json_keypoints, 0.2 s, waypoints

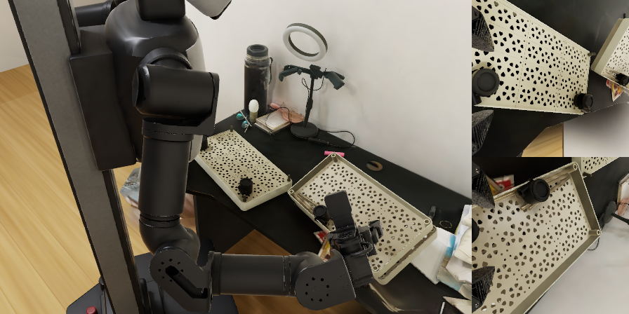R 408 -303 134, 53 67 -51, 84 -34 43, 69. L 156 297 111, 34 -70 -63, -90 -43 0, 69. Camera -92 -861 886, 25 75 -61, 95 -32 0
{"right": {"points": [343.8, -384.3, 195.6, 370.2, -288.5, 115.0, 444.8, -318.3, 153.0]}, "left": {"points": [115.9, 381.3, 186.2, 116.2, 278.1, 110.6, 196.4, 316.3, 110.8]}}

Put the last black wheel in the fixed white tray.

{"right": {"points": [352.0, -370.9, 198.5, 374.1, -273.5, 118.1, 450.9, -302.1, 154.9]}, "left": {"points": [116.1, 382.2, 186.0, 115.9, 278.9, 110.0, 197.2, 317.7, 110.5]}}
